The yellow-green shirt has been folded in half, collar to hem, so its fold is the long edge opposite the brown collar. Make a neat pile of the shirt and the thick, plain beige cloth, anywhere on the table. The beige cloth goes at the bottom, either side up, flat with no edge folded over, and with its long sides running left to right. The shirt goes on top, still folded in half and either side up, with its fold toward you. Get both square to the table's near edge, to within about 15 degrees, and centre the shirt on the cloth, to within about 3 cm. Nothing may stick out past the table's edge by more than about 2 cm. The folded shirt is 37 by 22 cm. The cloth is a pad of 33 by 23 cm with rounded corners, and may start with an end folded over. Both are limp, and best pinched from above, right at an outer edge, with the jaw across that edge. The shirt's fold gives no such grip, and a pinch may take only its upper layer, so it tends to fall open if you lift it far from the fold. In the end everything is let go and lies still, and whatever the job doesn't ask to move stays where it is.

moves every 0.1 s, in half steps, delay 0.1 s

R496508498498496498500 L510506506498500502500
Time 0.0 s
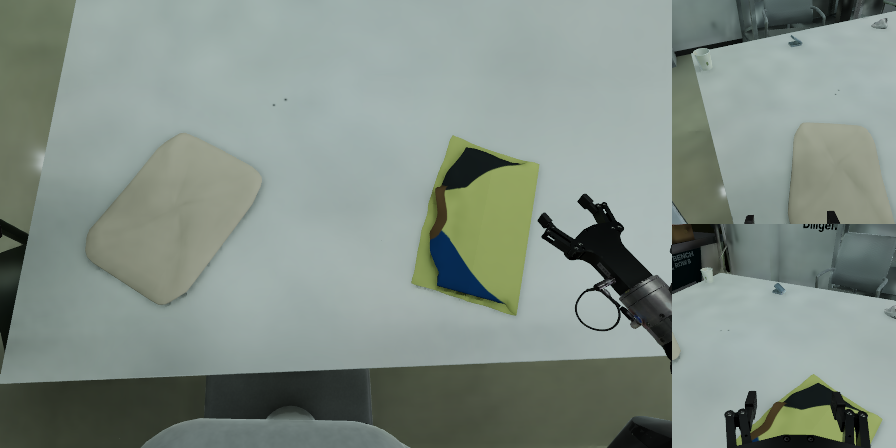C570 R598652313459526587590500543071e588669194 L386657302529559575594498465070e392661192

R490516496496494498500 L523514511498502502500
R478536493490488494500 L553530523494504506500
R467552490486482491500e537462472 L574542534490506508500e488494509
R459566486483476487500e549450470 L602552545490508510500e487498525
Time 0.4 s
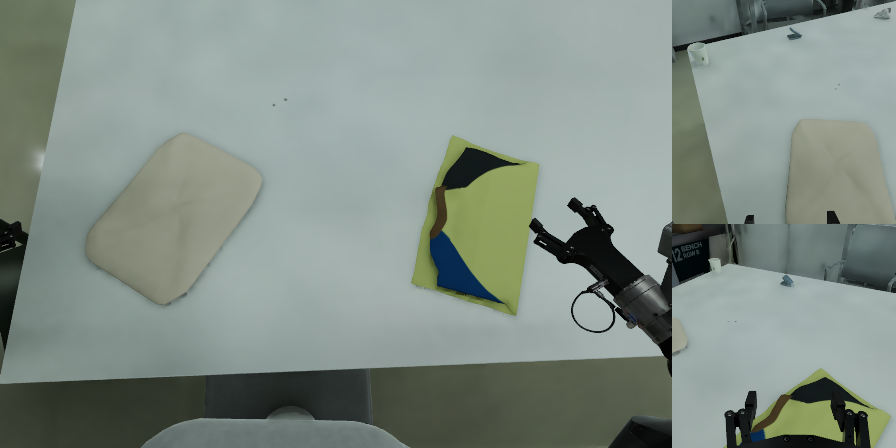C570 R595656313454530583588499548071e590667193 L392661306528562573593500464070e392661194

R455578482479474485500 L608562549489508513500
R451580482479472485490 L623560552490510510492
R451576482481472485490 L621554554492508510492
R451574482483474485483e546452498 L625554552492508508485
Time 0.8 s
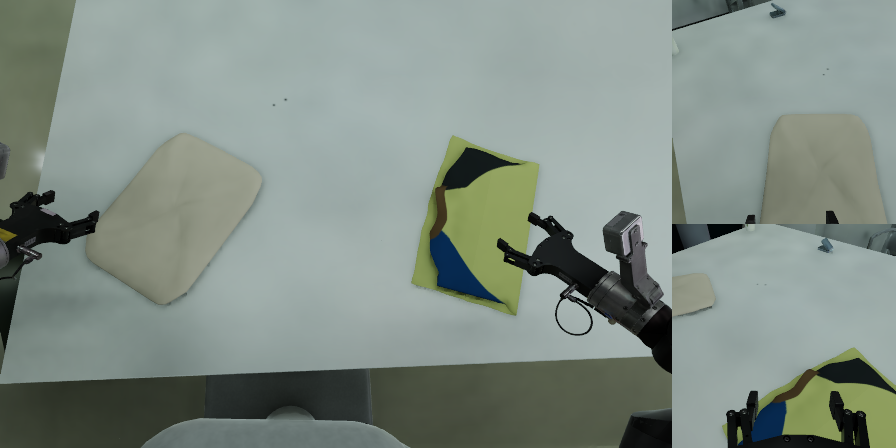C570 R586670309444545569577498564065e598659190 L413673316525569568592505461066e390662202

R451574482485474485488e550446502 L621566550489506515489e446450591
R451580478483472481481 L631578552487506515484e474472615
R451578478483472481487 L635580556487506515489e504494630
R451574482485472479491 L635578556489508515492e536516630
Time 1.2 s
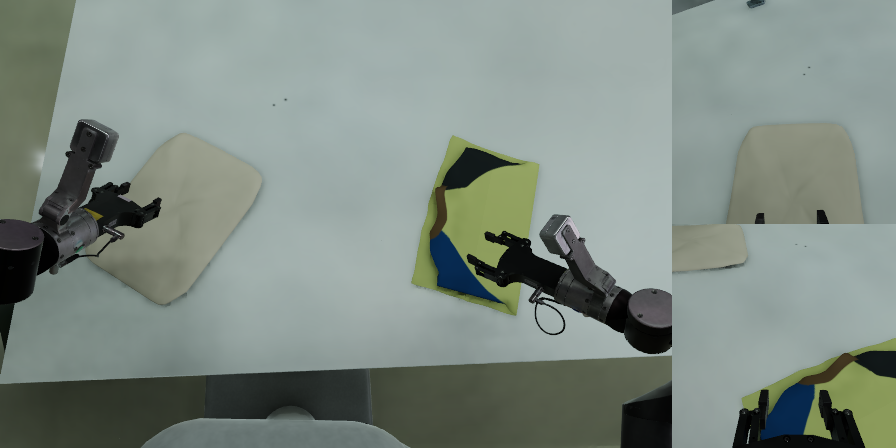C570 R576685306439559553564497577045e607650192 L434684326522574563591508458049e386658217

R451574484487470479500 L629566556494508510500
R453574484489468477500e545456552 L617564550494506508500
R455576484489468475500e543454562 L610570545494506506500e574524585
R465566484491470476500 L588562538494504506500
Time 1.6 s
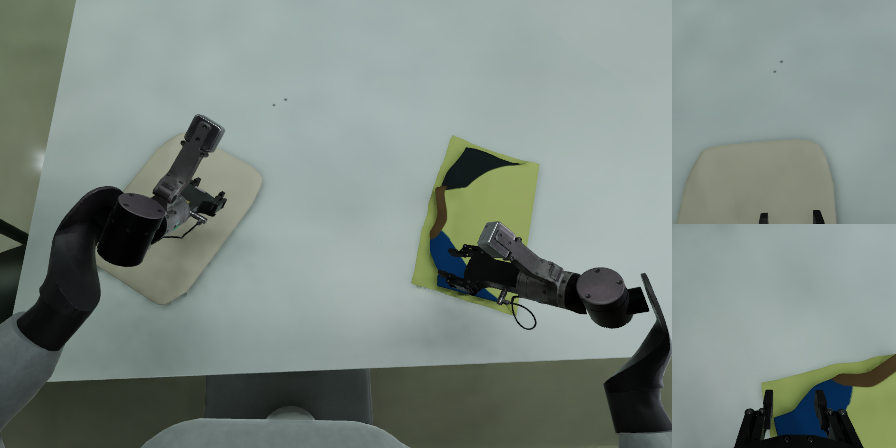C570 R567701302441573534546496589040e614644201 L458699336519579558588513454044e396663238

R471554489493474478500 L568556531496502506500
R482536497495482484500 L545538520e524492539
R488522501498488490500 L529528511e504482532
R498508502500494494500 L506510510
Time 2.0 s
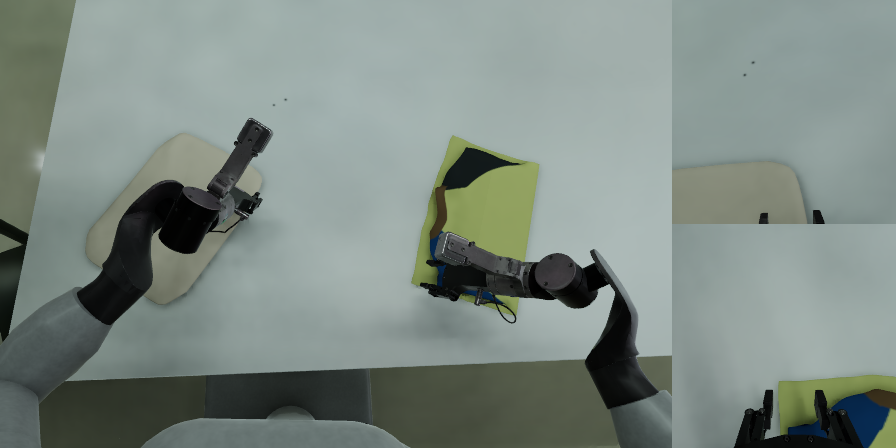C570 R562711300446582521530495595040e618640210 L470709341518581556587514453044e405665247

L500504504
hold
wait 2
R500502500 L500502502
R502506498 L502504502
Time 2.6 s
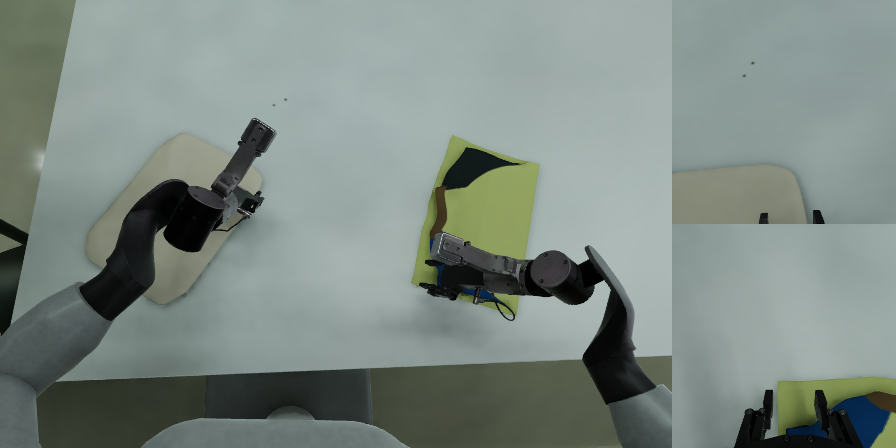C570 R561712300447583520529495596040e618640212 L470710342517581556587515453044e405663250

R504508498 L502506504498498500500
R504510498500498500500 L504506504e493482516
R504510498 L504506504e487478519
R502508498 L494504506502498504500
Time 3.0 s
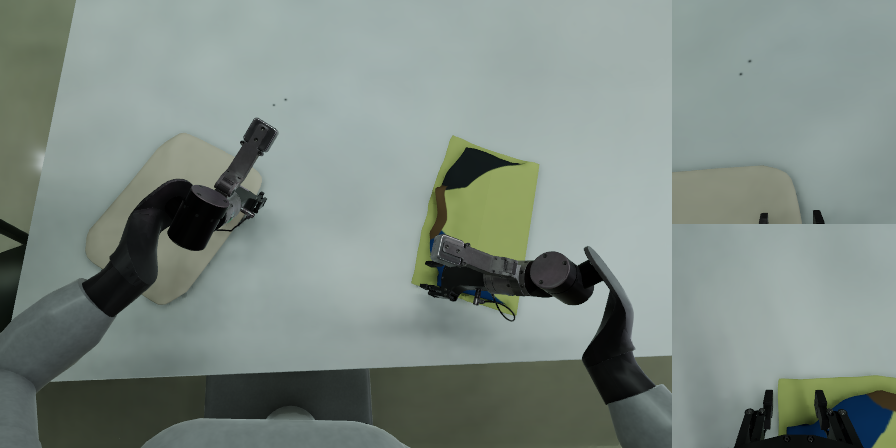C570 R562713300448583520528494596040e618640212 L472711342517581556588513453044e405662251

R502508498500498502500 L498506504
R502508498 L504508504e495488512
R504510498 L504508502500498500500e493484514
R504508498500498500500 L496504506
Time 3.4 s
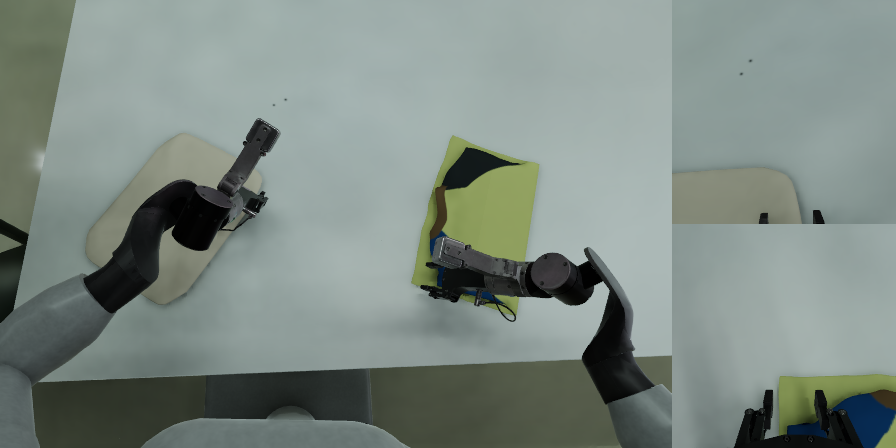C570 R563714300447582519527494596040e618640212 L472713343515581556588515455044e404660253

R502508498 L498506504
R502506500 L500506504500498500500
R500508500 L502504502
R500508500 L502506500e492484510
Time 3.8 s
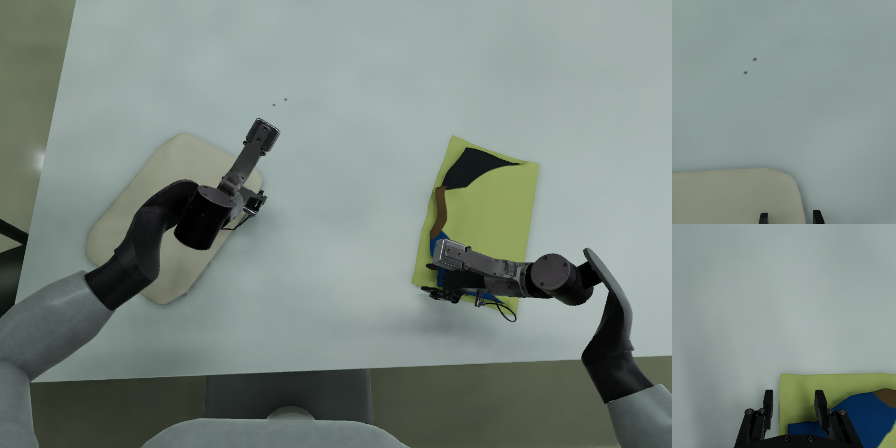C570 R563715299447583519526495596040e618640212 L471713344514581557588515456044e403659254

R500508500 L500510500e489482513
R500508502 L494508502
R498510502 L496508500
R498510502 L498508500
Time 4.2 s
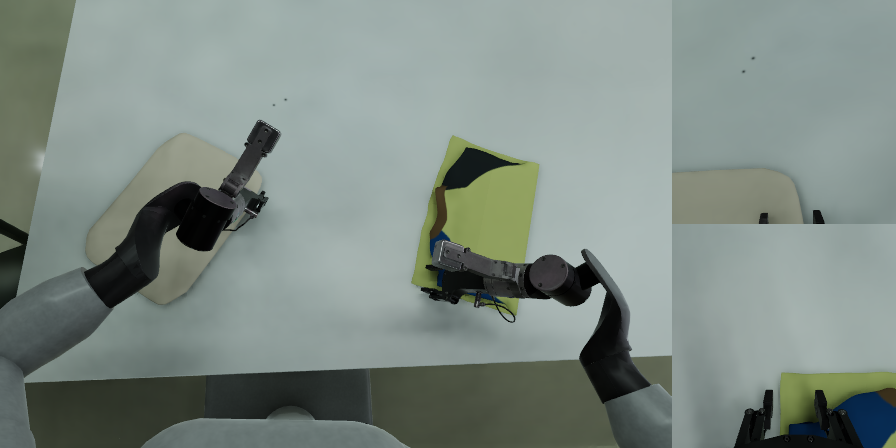C570 R563717299447583519526495597040e618641212 L472715344514581557589515456044e403657255

R498508502 L498510500
R500508502 L498510500
R500508500 L500510498e494490506
R500510500 L500510498e494490506
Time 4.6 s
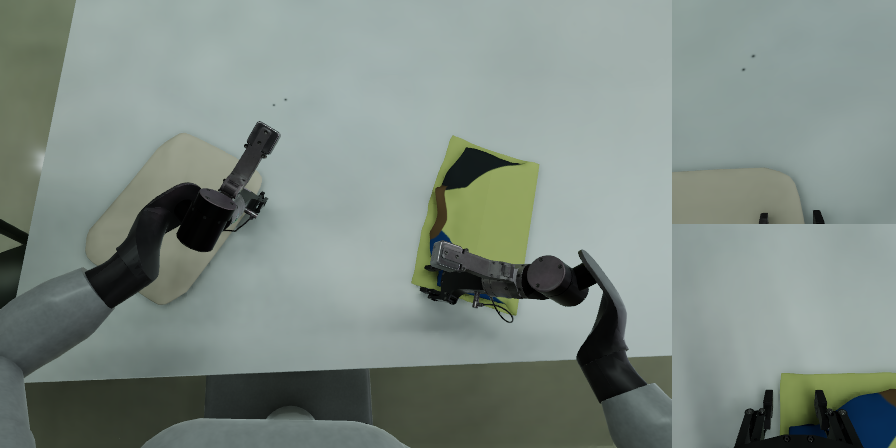C570 R563719299447583519526495597040e617642213 L472717344515581556589514456044e402657256

R498510500 L496508502
R498510502 L496508502
R498508502 L498508500
R500508502 L500508500
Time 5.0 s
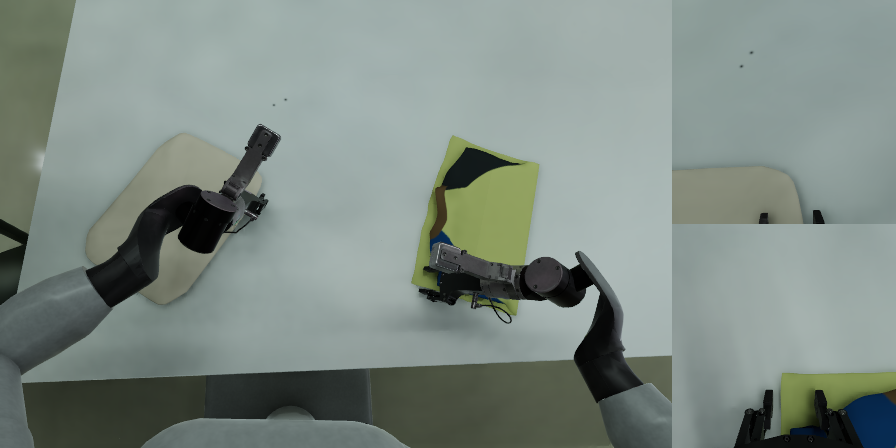C570 R563720299447583519526495597040e617643213 L472718344514581557589515456044e402656256

R500510500 L500510500
R500510500 L500512498
R500512500 L502512498
R500512500 L502512498
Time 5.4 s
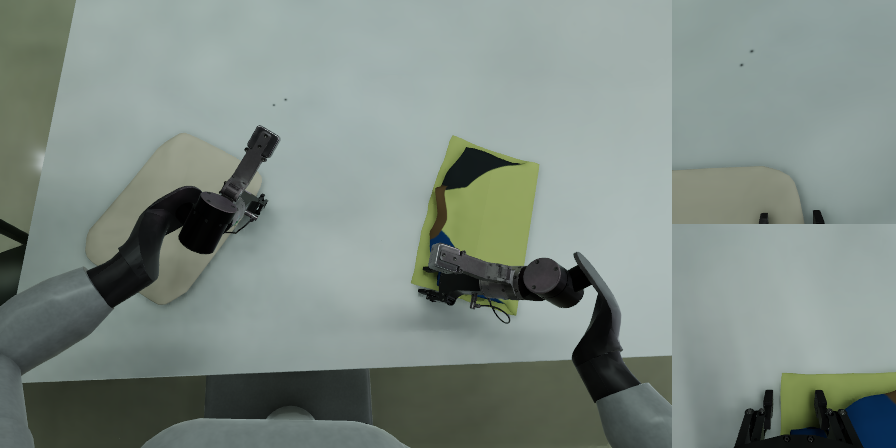C570 R563721299447582519525494597039e616643213 L472719344514581557589515456044e402656256

R500500500 L500500500
R500500500 L500500500
hold
hold
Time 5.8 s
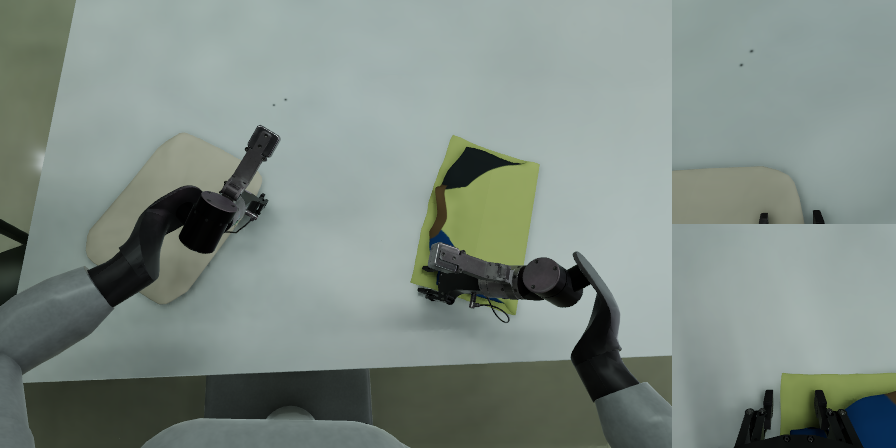C570 R563721300447582519526494596039e616644213 L472719345514581557589515456044e402656256

R500504498500500500461 L500504500502500500460
R500504498500500500460 L500508500502500500460
R500504498500500500473 L502508496500500500468
R502504498500500500491 L500504498498500500488
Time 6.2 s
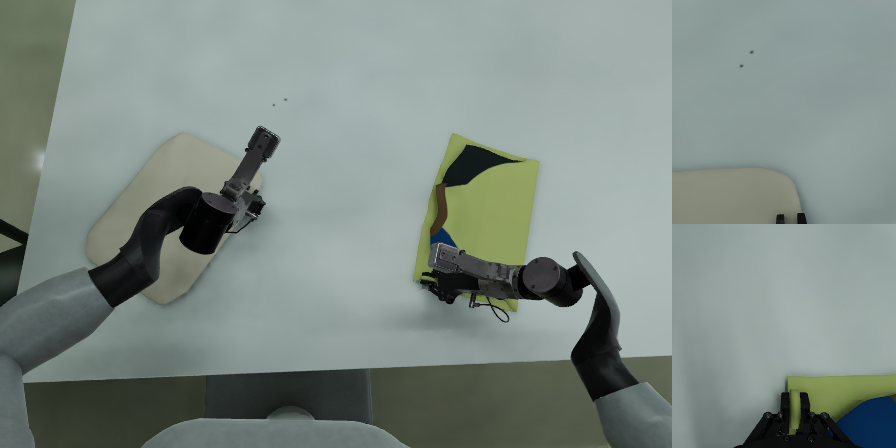C570 R563721300446582519525494597009e616644213 L472720345514580558589515456010e402656256

R500504498500500500491 L500502500500500500492
R500502500500500500491 L500500500500500500492
L500500500500500500492
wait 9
L510498496500504500492
L518496491500508500492
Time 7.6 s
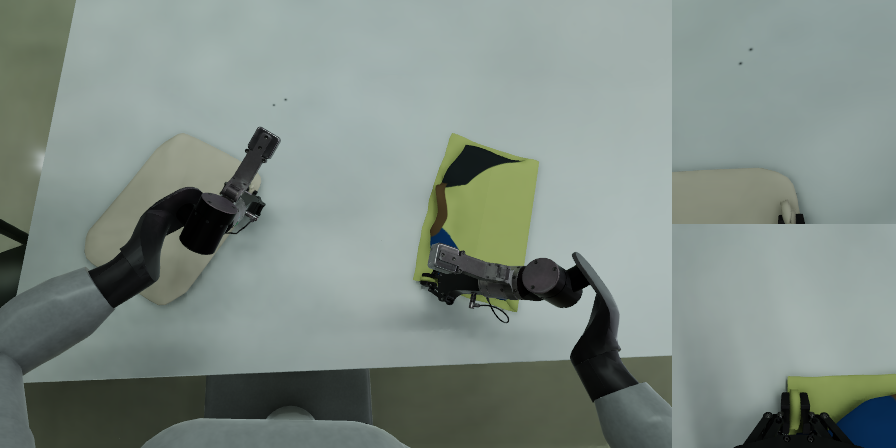C570 R563722300447582519525494597009e616644213 L472720344515581557588515456009e402656256

L539486476502518502492
L552478463502526502492
R500500498 L563482445502538502492
L561490437504544502492
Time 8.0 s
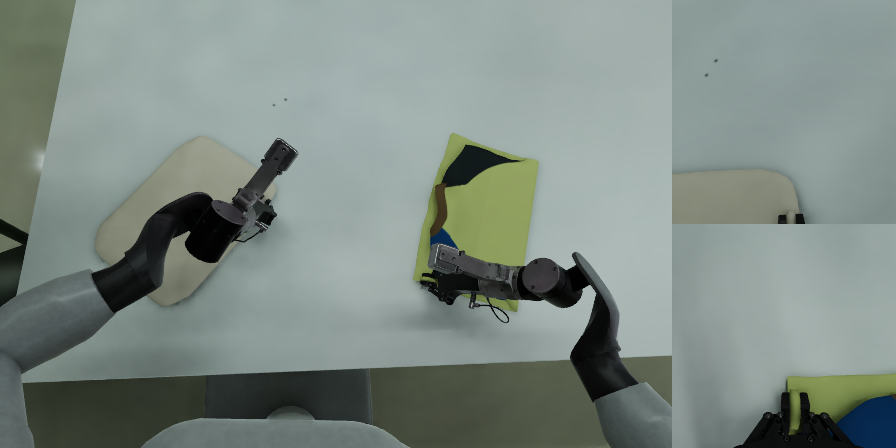C570 R563722300447582519525494597009e616644213 L481718338522581554581516443009e402655257

R488496505498506500492 L554496421502548504492
R475492511498512500492 L544496416502548504492
R445482531498524502492 L528496419504546502492
R424474544498532504492 L514498423504542502492
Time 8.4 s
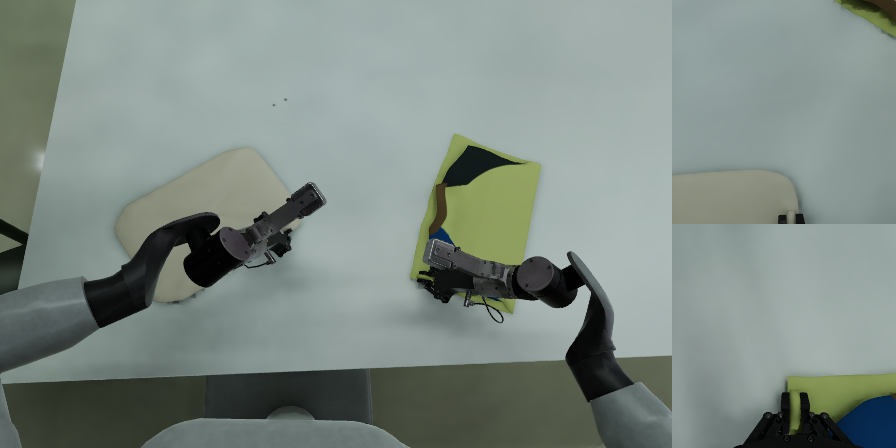C570 R560721301449583522533496594009e615646213 L492717322538581545557518420009e397649257

R413476556500534504492 L501500432502536502492
R415484564500536504492 L497498440502532502492e469478483
R417490570498536506492 L487498445504530502492e469480479
R419490574498536506492 L485500441502528500492
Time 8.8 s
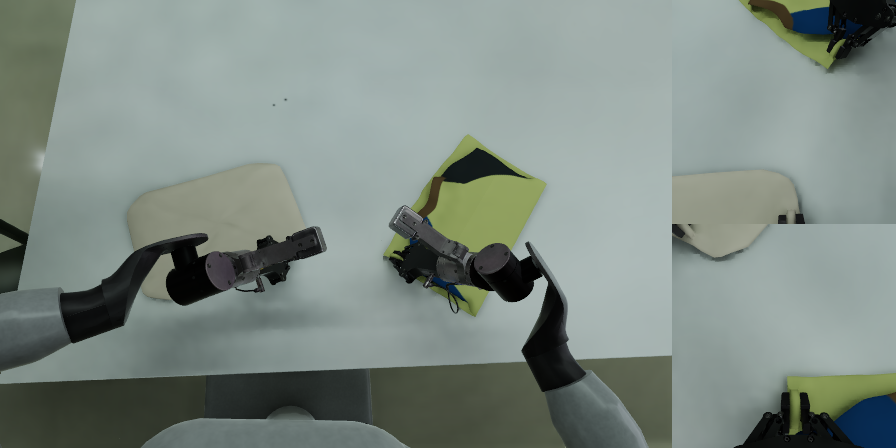C570 R545719312455583532556498583009e606659218 L493717308548580535534520408009e391643255

R428490582500538506492 L479502441500528502492
R430490583500538506492 L477500445502528502492
R438492587498538506492 L476498455502522500492
R442490589498536506492 L476500461502518500492
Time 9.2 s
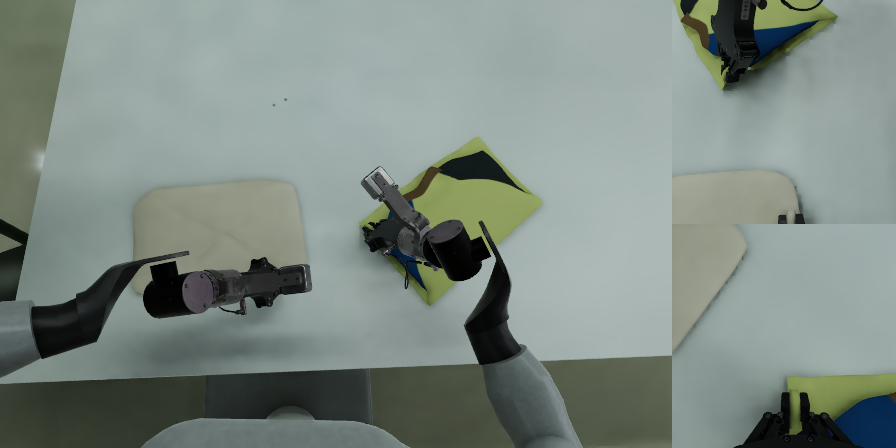C570 R533719328464583543577501564009e587672228 L489718296554580526515521403009e385638252

R451490595498538506492 L481498471502514500492
R455492596498538508492 L483498475500512500492
R463492598498540506492 L489498486502508500492
R469492596496540506492e316490555 L494500494
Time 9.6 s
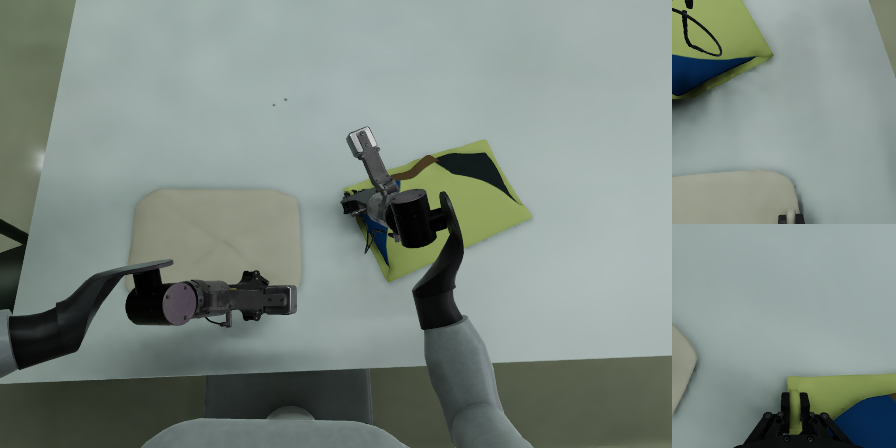C570 R524719347474582551591504541009e563678239 L486718290556580521506521402009e381635249

R473492595494540506492e325470563
R469496602495542512492e376452578
R465498600499538512492
R495502598500536506492
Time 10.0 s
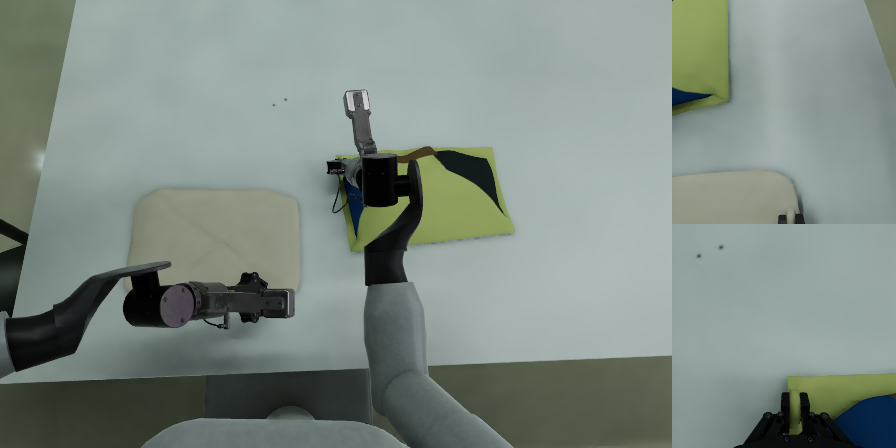C570 R519718366486582555599508514009e538673251 L485718290556580520505522402009e381634248

R502502582500530504492
R505498570500524502492
R504498546500516502492
R503496530500510502492
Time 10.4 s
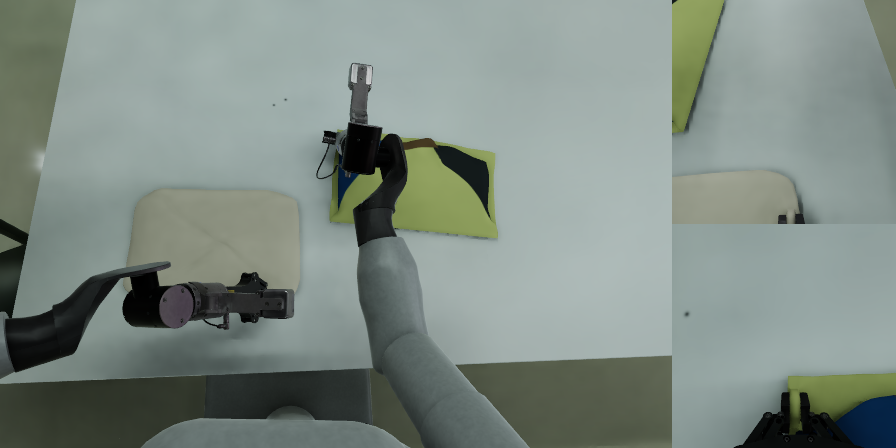C570 R519720381495582558599510494009e537664265 L485718290556580521505522402009e381634248

R503498514
R500498506e508494510
Re510498504
R508498502
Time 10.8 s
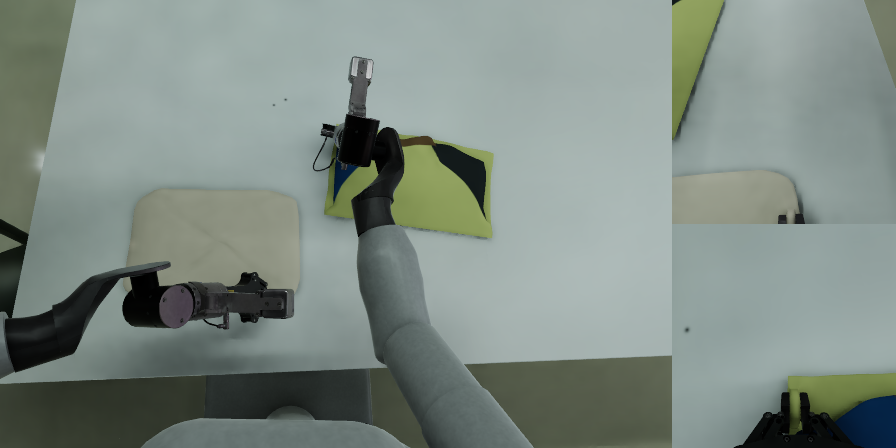C570 R519719384495582558599512491009e537661268 L485718290556580521505522403009e381634248

R508498502
R506498502
R504500500
hold
